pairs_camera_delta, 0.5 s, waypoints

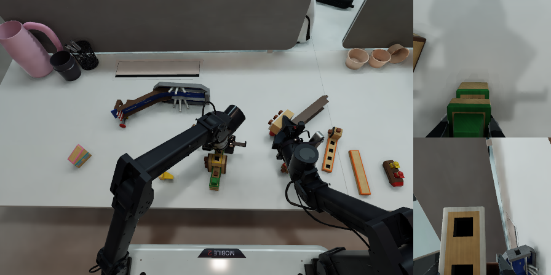R 237 -45 806, -9 -78 61, -18 62 77, 43. L 44 30 883, 8 20 98, 99 13 -10, 31. Camera 865, -4 -46 -89

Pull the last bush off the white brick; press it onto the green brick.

R: position x=+0 y=+1 z=+0 rotation rx=-0.1 ry=+0.2 rz=+0.1 grip=-43 | L: position x=+0 y=+5 z=+9 rotation rx=-0.1 ry=+0.5 rz=-0.8 grip=-31
